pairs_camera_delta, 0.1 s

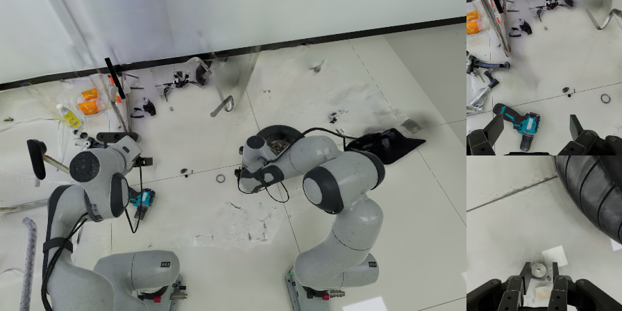R 72 122 1344, -2 50 87, 100 8 -2, 31. L -346 19 967, -2 -2 100, 100 -1 2, 87. Camera 1256, 2 -48 -88

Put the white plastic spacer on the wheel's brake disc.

R: position x=-4 y=-3 z=+3 rotation rx=+0.9 ry=+0.2 rz=+0.5 grip=-1
